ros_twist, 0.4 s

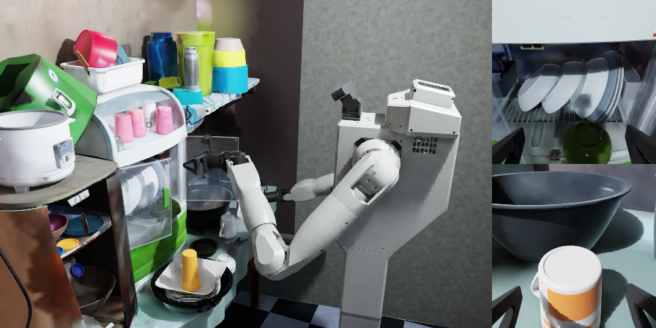R 627 -541 89, 95 26 -17, 27 -96 1, 89. L 709 28 496, 98 -13 -15, -14 -99 -2, 84. Base. Head -7 36. Camera 6 1618 1116, 27 -90 -34, -96 -29 0

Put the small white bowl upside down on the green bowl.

right_twist: {linear: {x: 0.049, y: 0.013, z: -0.003}, angular: {x: 0.00, y: -0.01, z: 0.00}}
right_gripper: {position: 0.090}
left_twist: {linear: {x: -0.057, y: 0.002, z: -0.122}, angular: {x: 0.01, y: 0.09, z: 0.02}}
left_gripper: {position: 0.084}
cmd_vel: {linear: {x: 0.000, y: 0.000}, angular: {z: 0.000}}
head: {pan: 0.00, tilt: 0.00}
